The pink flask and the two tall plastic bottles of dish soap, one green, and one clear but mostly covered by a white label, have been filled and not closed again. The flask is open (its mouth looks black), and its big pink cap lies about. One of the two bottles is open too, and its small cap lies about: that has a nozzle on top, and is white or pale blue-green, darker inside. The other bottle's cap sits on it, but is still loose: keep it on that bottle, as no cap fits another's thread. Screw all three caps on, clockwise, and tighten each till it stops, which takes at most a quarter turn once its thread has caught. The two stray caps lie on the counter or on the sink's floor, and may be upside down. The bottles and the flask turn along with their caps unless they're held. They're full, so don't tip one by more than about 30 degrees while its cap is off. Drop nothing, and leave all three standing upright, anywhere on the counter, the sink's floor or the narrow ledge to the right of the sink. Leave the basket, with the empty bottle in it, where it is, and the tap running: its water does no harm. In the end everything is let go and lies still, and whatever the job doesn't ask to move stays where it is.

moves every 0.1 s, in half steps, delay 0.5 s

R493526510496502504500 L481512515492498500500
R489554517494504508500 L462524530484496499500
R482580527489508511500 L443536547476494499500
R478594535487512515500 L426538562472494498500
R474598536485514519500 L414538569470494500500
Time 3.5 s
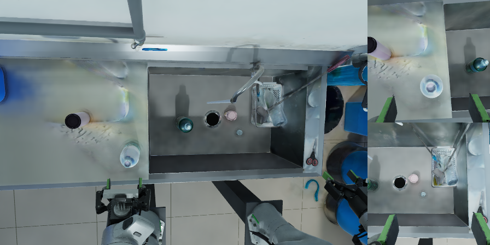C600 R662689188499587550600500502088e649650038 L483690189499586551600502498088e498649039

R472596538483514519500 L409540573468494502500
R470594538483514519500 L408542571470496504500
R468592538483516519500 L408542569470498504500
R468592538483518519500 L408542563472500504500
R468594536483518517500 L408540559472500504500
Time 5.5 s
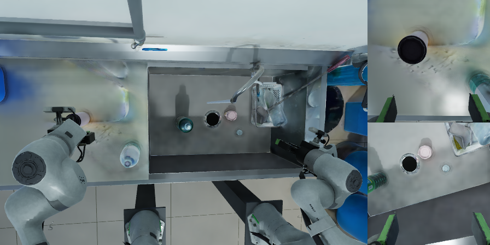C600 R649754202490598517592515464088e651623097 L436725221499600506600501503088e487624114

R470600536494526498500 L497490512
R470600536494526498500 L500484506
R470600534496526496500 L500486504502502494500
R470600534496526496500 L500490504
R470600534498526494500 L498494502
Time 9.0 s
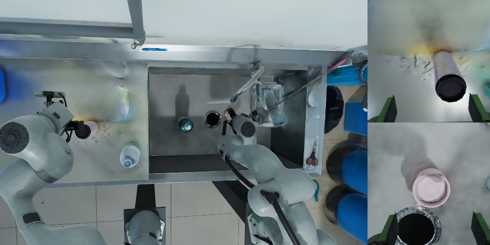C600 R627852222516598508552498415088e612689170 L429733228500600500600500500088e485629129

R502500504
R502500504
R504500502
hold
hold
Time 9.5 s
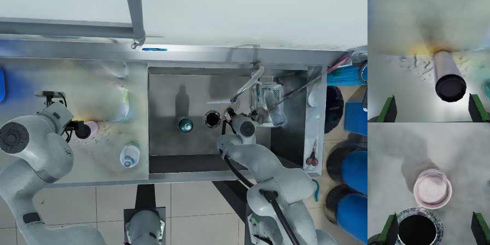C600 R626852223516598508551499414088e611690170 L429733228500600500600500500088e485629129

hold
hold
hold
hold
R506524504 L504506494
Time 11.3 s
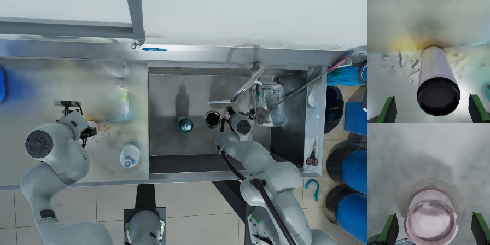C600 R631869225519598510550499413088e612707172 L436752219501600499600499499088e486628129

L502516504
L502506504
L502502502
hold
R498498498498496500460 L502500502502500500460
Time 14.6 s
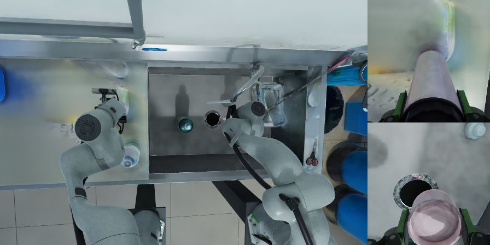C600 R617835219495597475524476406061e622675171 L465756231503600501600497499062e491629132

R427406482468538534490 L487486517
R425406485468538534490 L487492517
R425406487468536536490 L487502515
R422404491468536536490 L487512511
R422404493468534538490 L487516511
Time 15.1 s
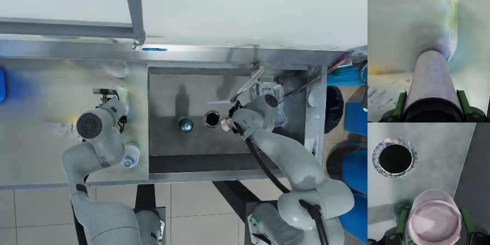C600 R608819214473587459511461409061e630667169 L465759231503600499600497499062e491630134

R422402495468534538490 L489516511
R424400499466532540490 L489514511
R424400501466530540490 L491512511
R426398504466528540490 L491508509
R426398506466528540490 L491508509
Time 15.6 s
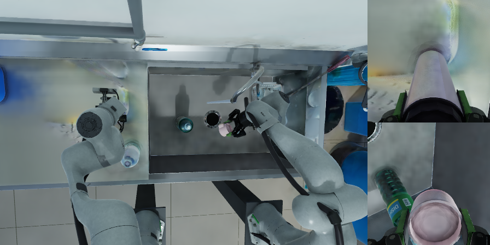C600 R599803209449570451505445416061e638662168 L464760232502600500600498499062e491631135

R426398506466528540490 L492508508
R427396508463526542490 L494508508
R429396508463524542490 L494508508500498504526
R432398506461522542490 L494508508500498504526
R432402506461520542490 L494508508500498502526
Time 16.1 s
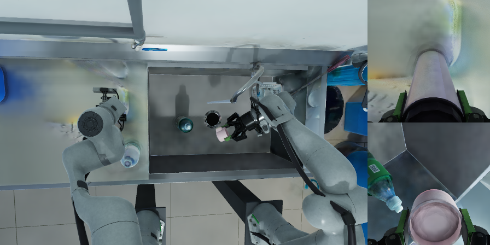C600 R590786206428546448509431428061e646660168 L464762232501600500600499499062e491632137

R432404506459520542490 L494506506500500502519
R433406508459518542490 L496500504500500502507
R435408510457518541490 L498496502
R437406512457516541490 L500492500
R439406514455514541490 L500494498
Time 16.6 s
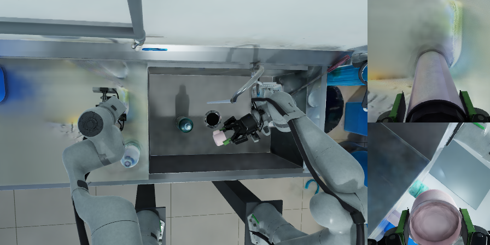C600 R581768204415516449520422441061e651660168 L464763233501600500600499500080e491632137

R441406516456512539490 L500494496
R443404519456512539490 L500496494
R443404519456510537490 L500494494
R445404521456510537490 L500492494
R447404521454508535490 L500452494
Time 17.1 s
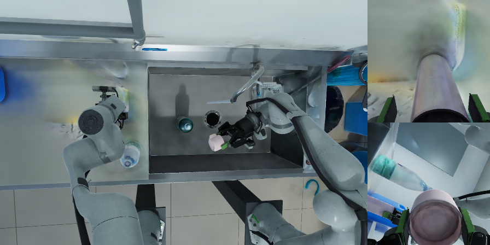C600 R572751202412486454536417457061e653662169 L463763234500600500600500500088e491633139

R449406523454506535490 L502410494
R451406523454504533490 L502366492
R452408525454504533490 L505336488
R460424528460504528490 L505372486
R470442528467504522490 L505420484
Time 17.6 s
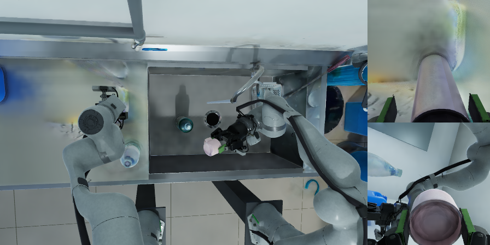C600 R563733201417458462553419475061e654664170 L463763234500600501600500500088e491632137

R480460529473506516490 L507470484
R488470531477506513490 L507498484
R490474531479506513490 L507506486
R490474531479506511490 L505504488
R490474531481506511490 L502502492
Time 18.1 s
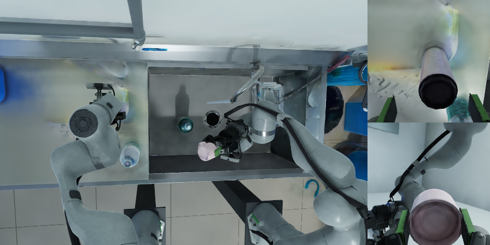C600 R554718200426439471565424492061e653664170 L462741235500600502600500500088e491628129

R488474531481506511490 L502500496
R490480529483506511490
R494484530483506509490
R496490530486506507490
R498492530486506507490
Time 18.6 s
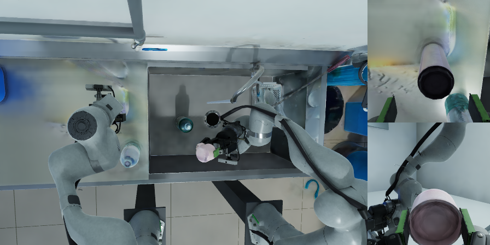C600 R552714200428435474568427496061e653664170 L463741233500600500600500500088e491627127

R498492530486506507490
R498492530488506507490
R497494524490506505490
R497498518494504504490
R497500510
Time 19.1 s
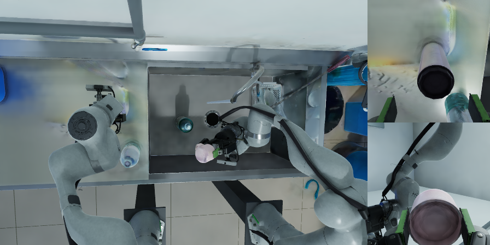C600 R551713200429434475569428498061e652664170 L463741233500600500600500500088e491627127

R498500506
hold
hold
hold
hold
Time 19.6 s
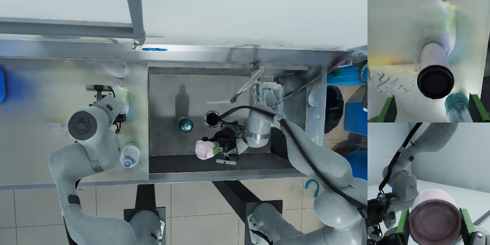C600 R551712204431431481571429500061e653664170 L463741233500600500600500500088e491627127

hold
hold
hold
hold
R498502496
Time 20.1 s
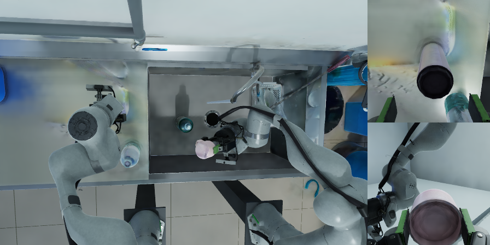C600 R551712204431430482571430500061e653665171 L463740233500600500600500500088e491627127

R498502496
R498502496
R498502496 L510502493498496498500
R498502496 L523506487496492496500
R498502496 L550508475493484490500
L572508468491476483500
L588502463489466477500
L600498464490460471500
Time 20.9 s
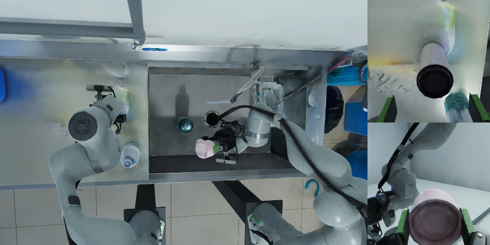C600 R551711204431430481571430500061e652665171 L463740233500600500600500500088e491627126

L604488464488456467500
L604482466488454465500
L602474470488454465500
L600468472488454465500
L600460474488454463500
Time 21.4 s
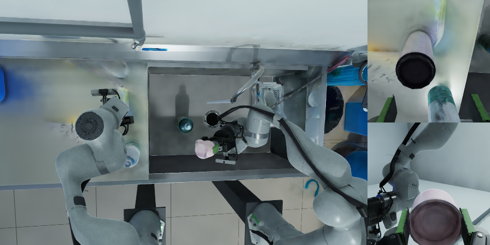C600 R551711204431430481571430500061e652665171 L474742227507600493599494516088e492626124

L600454476490454463500
L598448478490456465500
L595444480490458467500
L597436480490460467500
L601432480492460465500
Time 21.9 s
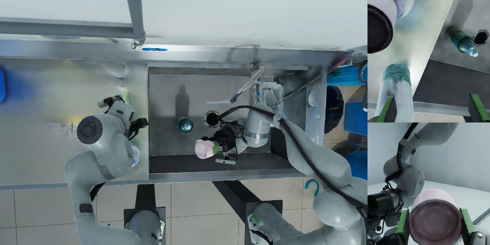C600 R551711204431430481571430500061e652665171 L491738219528595489587480544088e492625119

L612418477490460463500
L622404471490458461500
L626392470490460463500
L628386468490464465500
L628382466492468469500
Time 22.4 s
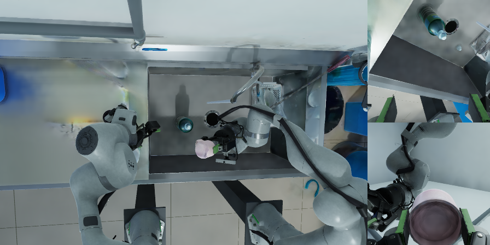C600 R551712204431430481571430500061e652665171 L507728214547588490569471567088e493623111

L626382464494472472500
L590414477497480478500
L555446489501486484500
L524472503503492486500
L513486515503494488500
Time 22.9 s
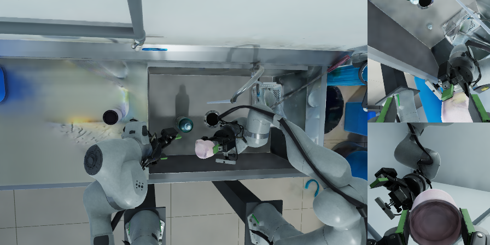C600 R551712204431430481571430500061e652665171 L528711207563577495546468583088e493623097

L513490521503494488500
L511488523503494488500
L507490520503496490500
L503496518502498494500
L501500514
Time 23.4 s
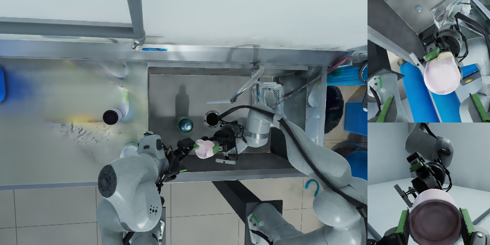C600 R551712204431430481571429500061e652665171 L538702201567574497539468586088e493623087

L503502512
L504504508
L504504508
L502502506
L500500506
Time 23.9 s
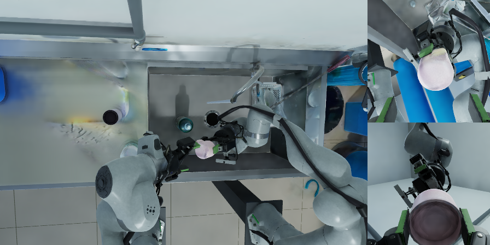C600 R551712204431430481571429500061e652665171 L539700203571571500535465587088e493623087

L500496504
L500494504
L500496502
hold
hold
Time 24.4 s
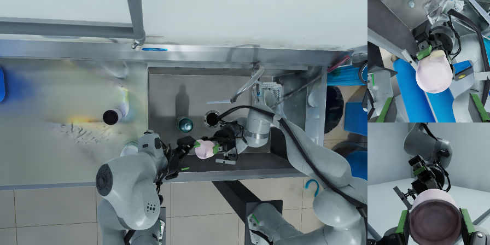C600 R551712204431430481571429500061e652665171 L540701204571570500535465587088e493623088

hold
hold
hold
hold
L506504496
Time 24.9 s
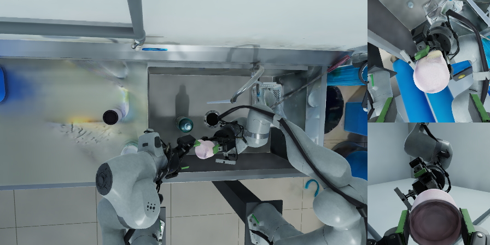C600 R551712204431431481571429500061e652665171 L540700205571570500535464586088e493623089

L510510497
L532530498
L550550499
L564566502
L568576500
L554568497
L538556496
L522538497
L512526497504496502500
L504516496506496502500
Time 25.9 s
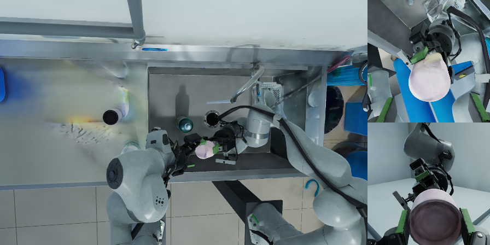C600 R551712204431430481571429500061e652665171 L548707205571570498536466587088e493623092

L500510496506496502500
L498508494
L498508494
L498508492
L498506492
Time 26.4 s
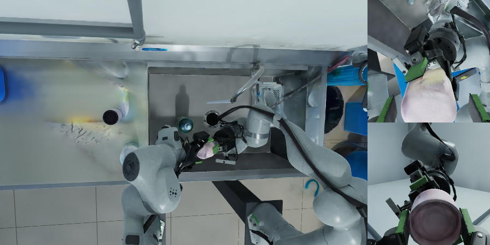C600 R551712204431431481571429500061e652665171 L554713205571570498536466587088e495622096

L498502492502498500460
L496496492502500500460
L496492494502500500460
L496490494502500500460
L496490498500500500460
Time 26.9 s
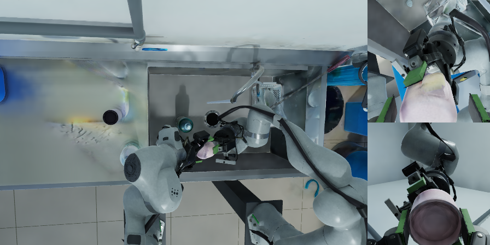C600 R551712204431431481571429500061e652665171 L554715205571571499536465587088e495622096

L496492498500500500460
R500504502 L496494498500500500460
R500504504 L498496500
R500504504 L498496500
R500504504 L498496500
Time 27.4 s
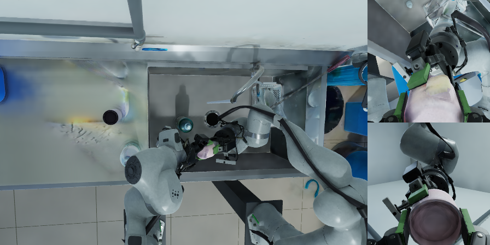C600 R551711204430431480571429499061e652664170 L554715205571571500536465586061e495622095

R500504504 L498496500
R500504504498500500527 L498496500
R500504504498500500527 L498496500
R500504504498500500527 L498496500
R502504504498500502521
R502498502498500502509 L500504498
R500496502 L502510498
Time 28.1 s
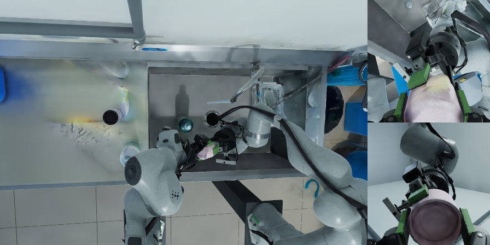C600 R551711203431431480571429499061e652664170 L554715205571571500536464586061e495622094

R500494502 L502514498
R500494502 L502514500
R500494502 L502512502
R500494502 L502510502
R500494502 L502508504
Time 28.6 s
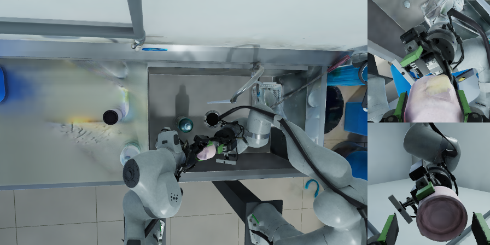C600 R551712204430431481570429499088e652664170 L554713204571570501535463586061e494623093

R500494502 L502508504
R516510507 L490494505
R529526512 L476478505
R521532511504506498500 L453458507500498502490
R509534511508512496500 L433440508498496504490
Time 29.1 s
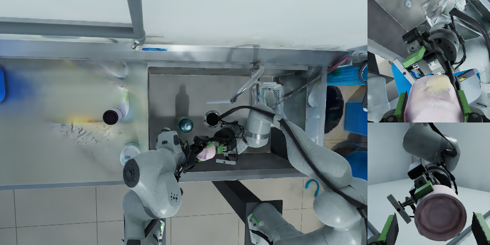C600 R551712204430431481570429500088e652665171 L554714204571570500535464586061e494623093

R478544507521522489500 L413448515497492510490
R450554503529530484500 L403462520497488514490
R430564502533536478500 L402482522497484518490
R418568501536540474500 L404498524495484520490
R412568501536540472500 L406506524495484522490
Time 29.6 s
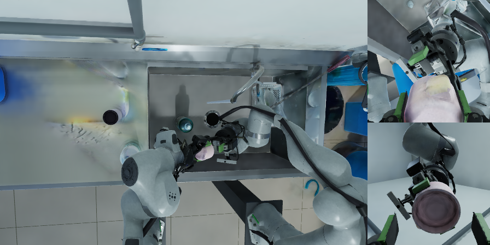C600 R553715205429431483570428499088e652665171 L550712205570571499535466587061e494623093

R414568501536540470500 L406510528495484524490
R420566499536538466500 L406514534494482528490
R424564499536536464500 L403518542494480530490
R428560502536534460500 L403522546494480530490
R430556502539532458500 L403524548494482530490
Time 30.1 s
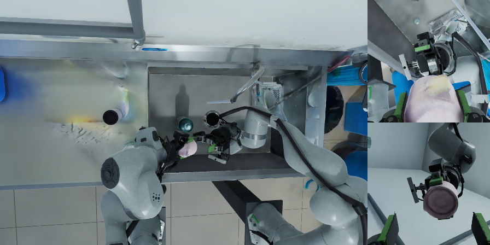C600 R542725206419443487558424473088e649666171 L533711209562579503530473591061e494623093

R432552504541530454500 L405526550494482530490
R434550504541528454500 L405526550494484528490
R436548506541524452500 L405526550494484526490
R437548510541522452500 L405526550494486526490
R439546516543518453500 L405526550496488526490
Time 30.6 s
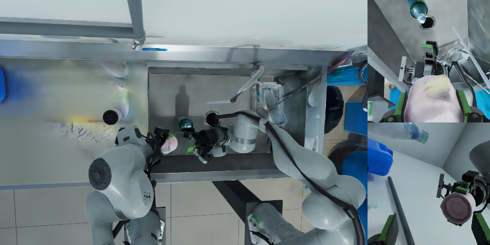C600 R527739207408461497535422448088e641664170 L515715212547588504523483596061e494622095

R436544524545516453500 L405526550497488524490
R434542536547512455500 L407528550497488522490
R431540544547510455500 L405530548497488522490
R429540552547506455500 L405532548497490522490
R428540558549504455500 L403534548499490522490
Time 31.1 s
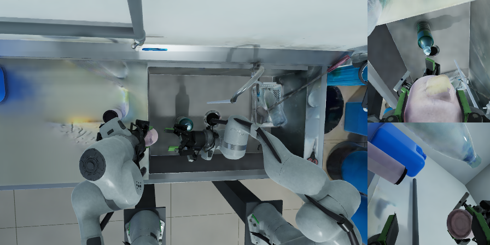C600 R514750209401486506505430429088e632660166 L498721218531595504516491598061e494622102

R426540562551502457500 L405536550499490522490
R428538566548500461500 L407536548499488522490
R445534555538500472500 L429526540499492518490
R451534553535498478500 L440526536499492518490
R457534549533496480500 L448524533499492518490
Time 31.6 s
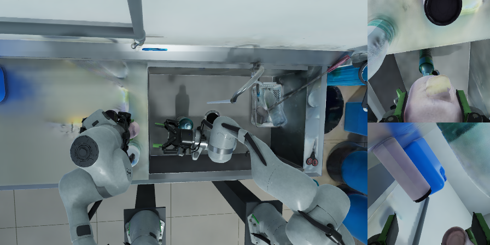C600 R501758214401511511485451414088e622659162 L482728224518598502509496600061e493623111

R461532550533496480500 L450524529499492518490
R463526544531494480500 L456522527499492516490
R466520536529492482500 L466512524501496512490
R470516528527492482500 L475504521502498508490
R474514526527492484500 L481498517504500506490
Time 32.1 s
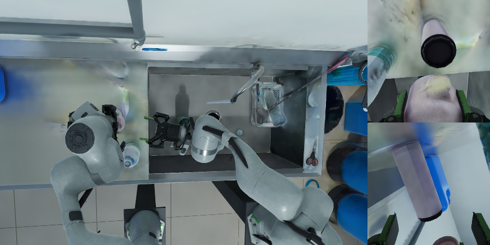C600 R491763221404526514479472406088e612662159 L470734228507600500503500600061e491625119

R478514525527490484500 L483494515
R480512525525490485500 L483494515
R480512525525492485500 L485494513
R483512523523492485500 L487496511
R487510519519494487500 L492498508
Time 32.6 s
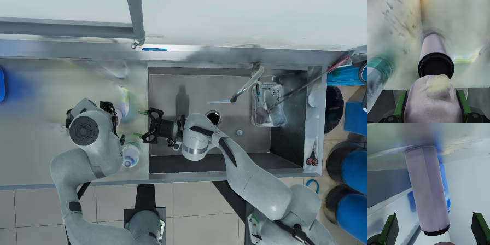C600 R485765225407532516478485404088e607667159 L467738230502600499500501600061e491626123

R491508515517494491500 L496500506
R495506516514494493500
R497506516512494493500
R499506514512496493500
R497504512510498495500
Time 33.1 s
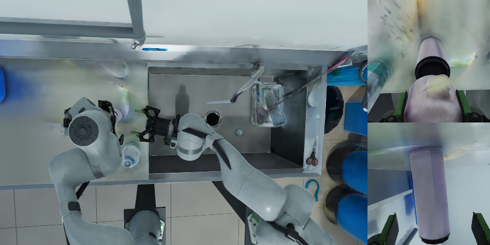C600 R482767227408535516481493402088e604669158 L465737231500600500500500600061e491626123

R496502506506498496500
hold
hold
hold
hold
